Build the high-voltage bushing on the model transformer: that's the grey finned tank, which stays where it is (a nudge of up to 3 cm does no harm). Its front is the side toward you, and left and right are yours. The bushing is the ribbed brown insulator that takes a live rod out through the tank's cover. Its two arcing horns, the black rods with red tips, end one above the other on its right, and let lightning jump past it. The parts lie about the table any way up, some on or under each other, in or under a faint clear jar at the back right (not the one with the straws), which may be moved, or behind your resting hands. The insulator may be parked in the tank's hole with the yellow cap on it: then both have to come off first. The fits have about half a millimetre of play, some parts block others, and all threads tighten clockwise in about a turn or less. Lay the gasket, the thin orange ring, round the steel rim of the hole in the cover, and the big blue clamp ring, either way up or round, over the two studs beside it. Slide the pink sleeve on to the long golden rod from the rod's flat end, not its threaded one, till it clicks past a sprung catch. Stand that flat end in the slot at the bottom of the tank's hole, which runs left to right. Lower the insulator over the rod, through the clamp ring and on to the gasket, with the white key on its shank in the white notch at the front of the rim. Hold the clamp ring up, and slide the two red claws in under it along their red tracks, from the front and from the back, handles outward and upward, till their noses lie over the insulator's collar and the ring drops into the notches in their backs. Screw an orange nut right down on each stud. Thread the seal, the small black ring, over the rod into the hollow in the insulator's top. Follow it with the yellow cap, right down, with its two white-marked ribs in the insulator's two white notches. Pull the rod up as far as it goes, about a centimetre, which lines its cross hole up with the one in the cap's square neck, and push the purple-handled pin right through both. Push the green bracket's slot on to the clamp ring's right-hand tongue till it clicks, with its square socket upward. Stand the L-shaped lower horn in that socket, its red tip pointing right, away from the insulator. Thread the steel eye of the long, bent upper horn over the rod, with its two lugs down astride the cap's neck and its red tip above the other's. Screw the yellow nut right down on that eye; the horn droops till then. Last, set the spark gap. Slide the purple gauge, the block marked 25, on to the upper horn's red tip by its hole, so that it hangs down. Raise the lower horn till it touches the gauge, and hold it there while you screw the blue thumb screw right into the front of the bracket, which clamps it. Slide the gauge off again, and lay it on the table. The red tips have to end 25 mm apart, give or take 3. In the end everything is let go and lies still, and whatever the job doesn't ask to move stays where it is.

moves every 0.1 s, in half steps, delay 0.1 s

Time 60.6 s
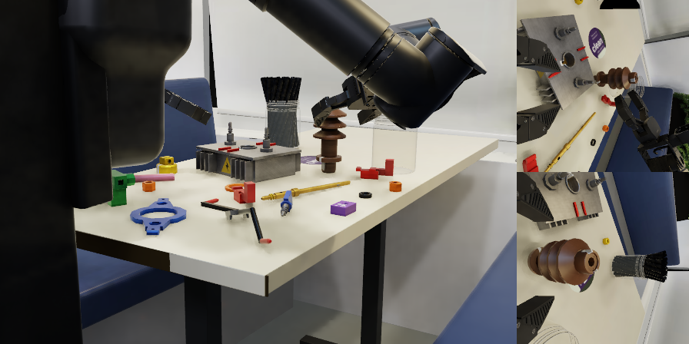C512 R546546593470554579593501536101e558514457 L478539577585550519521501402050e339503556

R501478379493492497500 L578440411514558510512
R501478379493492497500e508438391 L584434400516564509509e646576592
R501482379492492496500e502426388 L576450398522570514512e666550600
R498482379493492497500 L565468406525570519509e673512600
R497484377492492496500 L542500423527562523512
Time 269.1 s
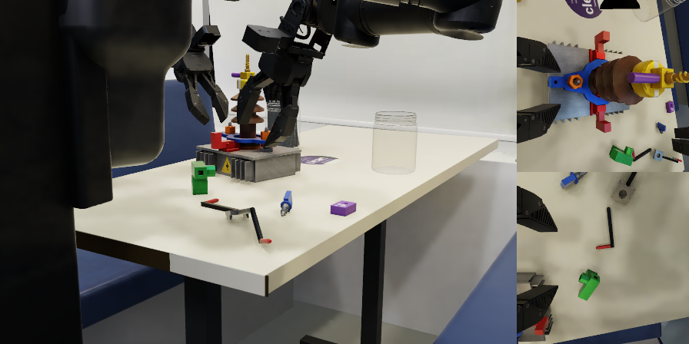C512 R499547542464590523435458563076e570486454 L477548621539581457425500433047e390492594

R436520531513448472500 L501498509
R442520532513448469500 L498500504
R439518531513446469500 L498500504
R441518530513446469500
R439520531515448468500
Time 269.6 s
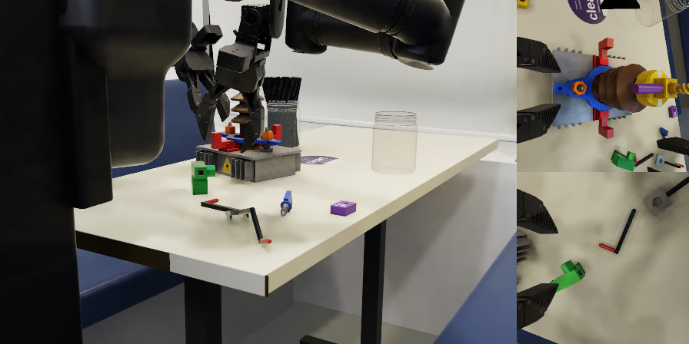C512 R485553549479596521405475520073e564495482 L478548623539582458426500433047e392492594

R444520531513450469500
R446518527512452471500
R464512522510466479495
R476508514505478487495
R491504508503492493500e490478524
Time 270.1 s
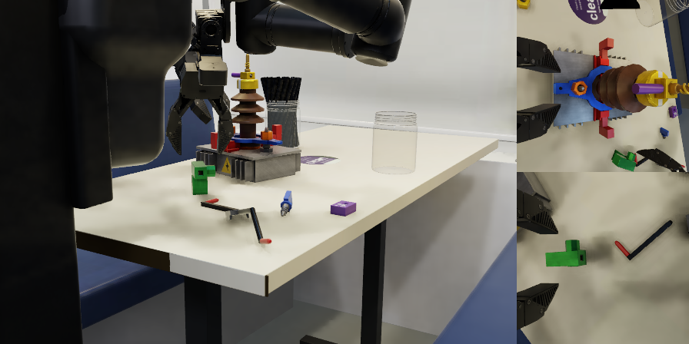C512 R473557554493597525402498481071e552495504 L477548623539582458426500433047e392491594

R496500505e498480511 Le499490503
R502498503 Le499490503
hold
L497500502
hold
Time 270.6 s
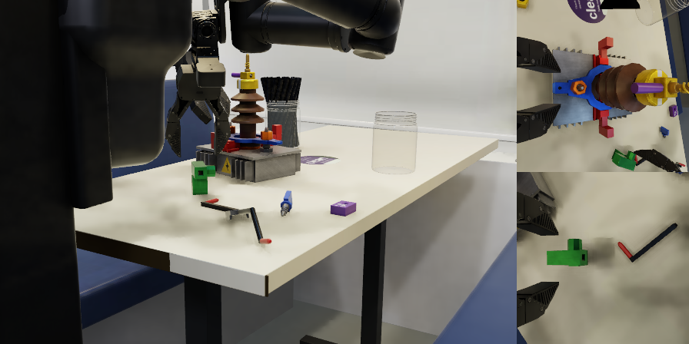C512 R472557555495597526402500479069e551493506 L477548623538582458426500433047e392490595

hold
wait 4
R499504503500500500492 L506514494500500500492
R499510503500500500492 L511526488499500498492
R501522504498500501476 L514540481498500501486
R499532506498500501479e498502501 L518544476498500501490
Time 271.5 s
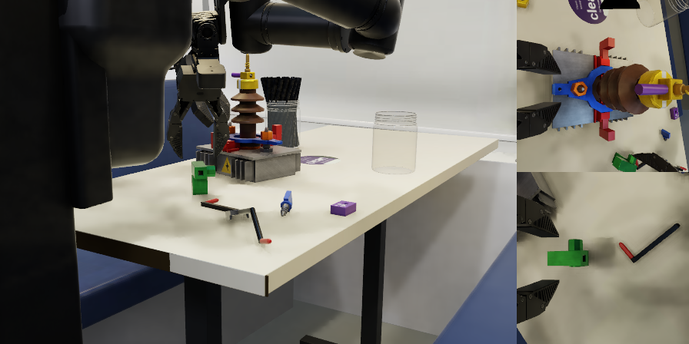C512 R472558556494596526402500479061e551493506 L478551623539582459427501432040e392491594

R497536507498500501482e497504502 L512528482498502501493
R498534508500500500491 L503514491
R501522504 L501504497500502500479
R499510498 L501502497500500500479
L501502497500500500484
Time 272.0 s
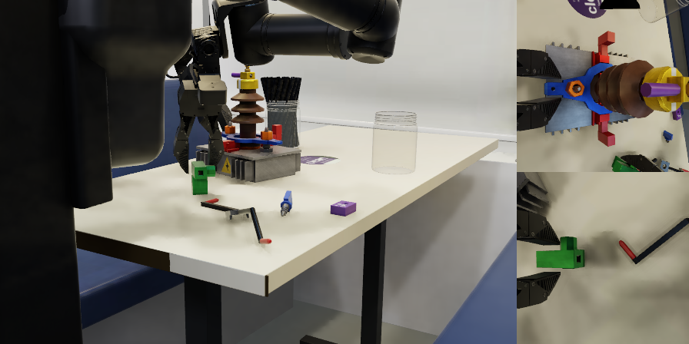C512 R472565557494596526402499479040e550494507 L480555620539582458426500432024e393493594

L502502499500500500492
L502502499500500500492
L502502499500500500492
R498500501500500500471
R500500500500500500471
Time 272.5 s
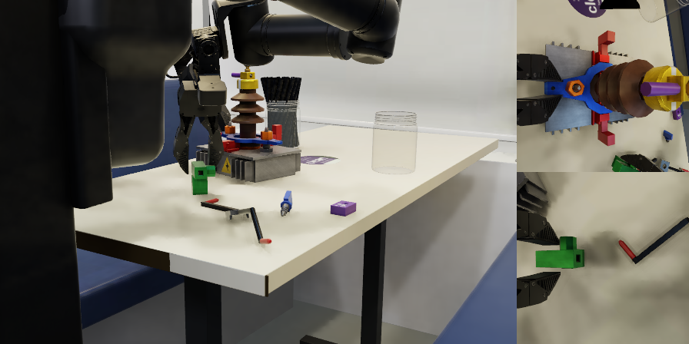C512 R472565557494596526402499479037e550494507 L480555620539582458426500432020e393493594

R500500500500500500478
R500500500500500500488
R500500500500500500488
R500500500500500500488
R500484500498502501490
R500470500
R506468506492520517490
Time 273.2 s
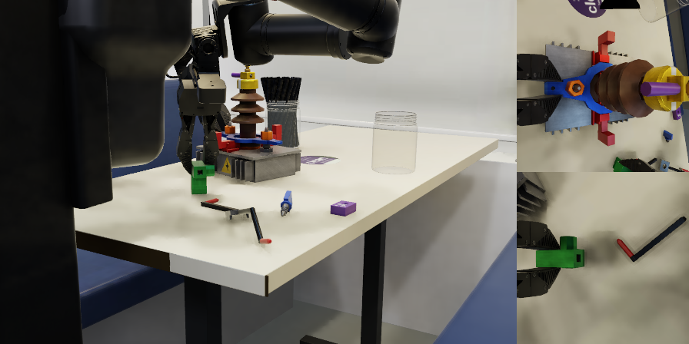C512 R472564556493597524402498480024e551494506 L480555620539582458426500432020e393493594

R511476505485538534490
R518488505479548541490
R518496505479548541490
R517500503479546541490
R518502502477546542490
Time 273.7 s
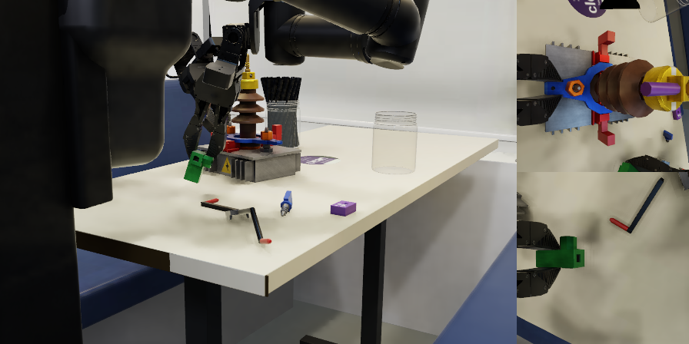C512 R473560557470594516406468514024e557497495 L480555620539582458426500432020e393493594

R518500505477548542490
R519502504479548541490e514532428
R521502503479546541490e511530427
R523502502477546542490
R532502505476546540490
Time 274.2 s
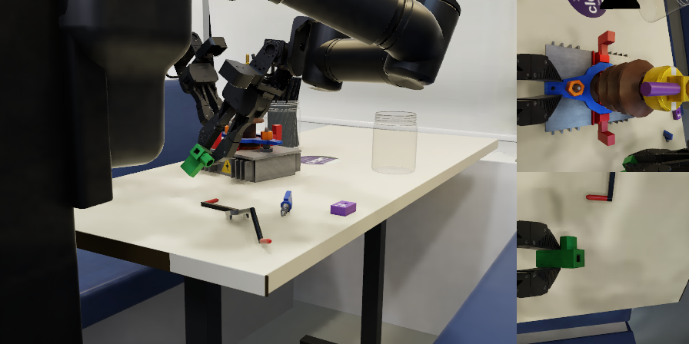C512 R477559558443580516438445556024e562503477 L480555620539582458426500432020e393493594

R538504506476546540490
R546504508476548540490
R553506508476546540490
R566506509478546539490
R574508510479546541490e497508442
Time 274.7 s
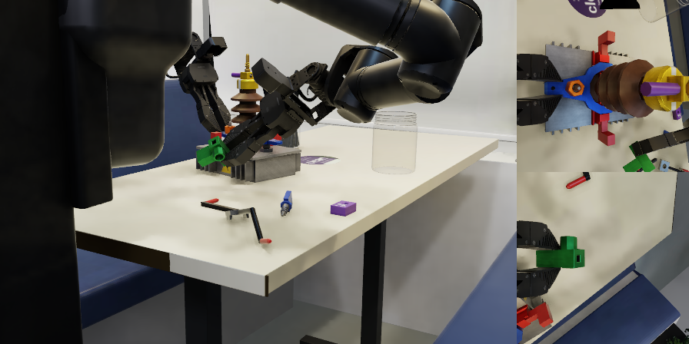C512 R486559560425559529489445583024e564505462 L480555620539582458426500432020e393493594

R587508511477546542490e493510447
R593510512476546540490
R597510515478546539490
R595508513478546539490
R595510513478546539490
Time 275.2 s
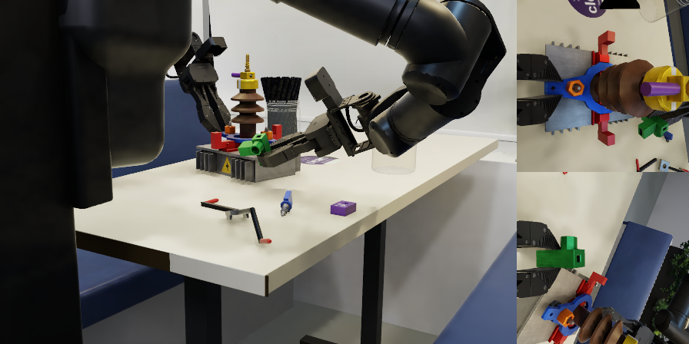C512 R508560564423538551542469585024e563506451 L480555620539582458426500432020e393493594

R597508515478546539490
R575508522480538535490
R554506526484532530490
R512500533493518514490e490518499
R482498531498504504490e489522509
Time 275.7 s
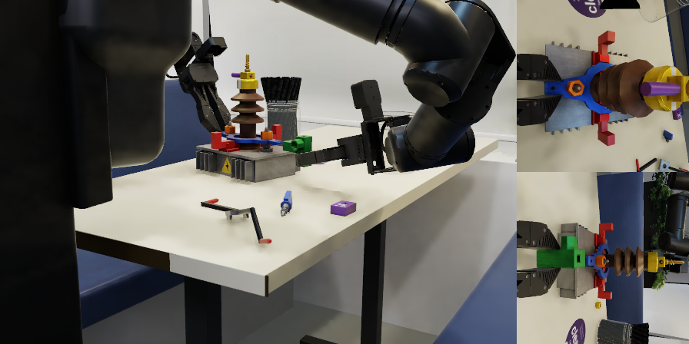C512 R526562569434527570573500568024e562506447 L480555620539582458426500432020e393493594

R478490522
R491492508
R499494503
R499494503
R499494503
R499494503
R499494503
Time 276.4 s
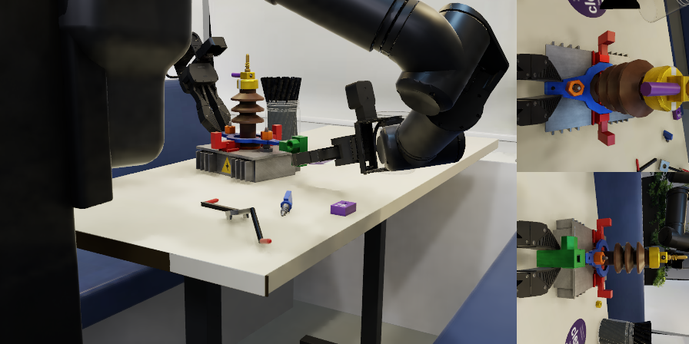C512 R524562572435527571574501568024e561509448 L480555620539582458426500432020e393493594

R501496502
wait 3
R496498505
R493498507
R492498506
R492498506503500501490
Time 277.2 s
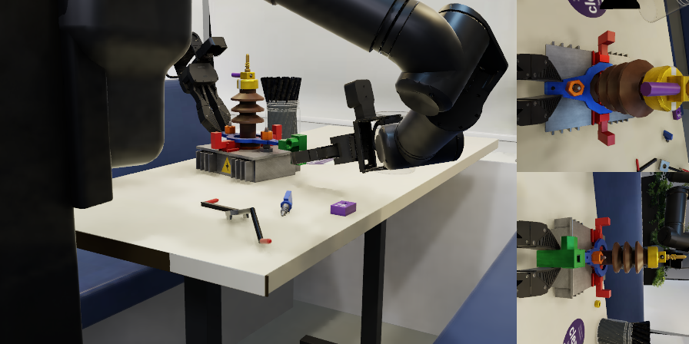C512 R523561573435526571574501568024e561509448 L480555620539582458426500432020e393493594

R491500508
R494502506
R496504505
R494504506
R494502506
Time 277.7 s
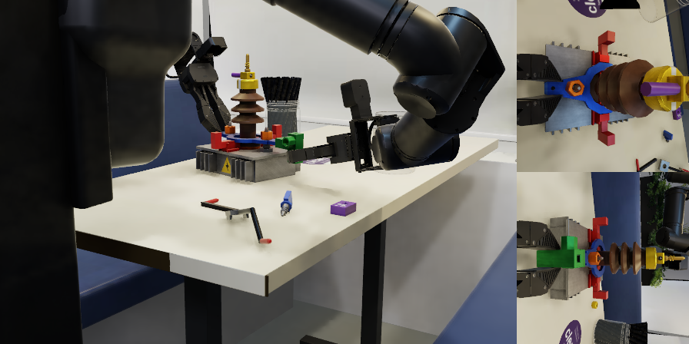C512 R522561575435525571574500568024e560510449 L480555620539582458426500432020e393493594

R494502506
R493502507
R493500507
R493500507
R491500508
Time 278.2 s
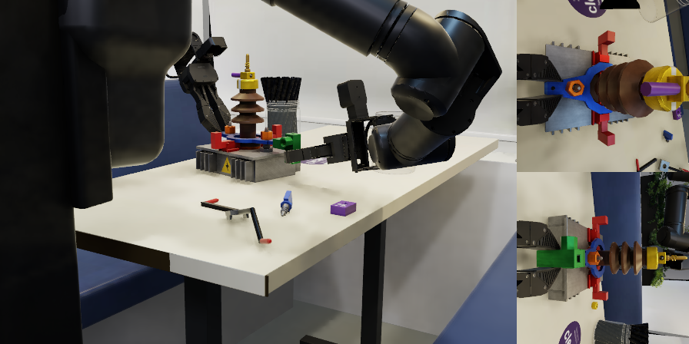C512 R520561576435526571574500568024e560511450 L480555620539582458426500432020e393493594

R493500507
R494500506
R493500507
R493500507
R493500507
